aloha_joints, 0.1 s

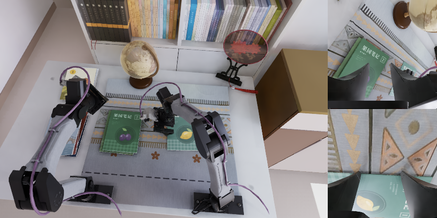R joints 32 124 91 -48 -18 -61, 343 -32 18, -6 33 -94, 99 10 -3, 80. L joints 0 73 60 -30 1 -45, 356 254 202, 73 -1 -68, 48 -71 52, 42. Camera -100 -35 966, 50 2 -87, 7 -100 2
[0.003, 1.269, 1.054, -0.529, 0.010, -0.784, 0.48, 0.566, 2.172, 1.580, -0.846, -0.316, -1.072, 0.92]

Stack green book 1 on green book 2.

[0.003, 1.269, 1.054, -0.529, 0.010, -0.784, 0.49, 0.485, 2.094, 1.473, -0.828, -0.273, -1.093, 0.92]
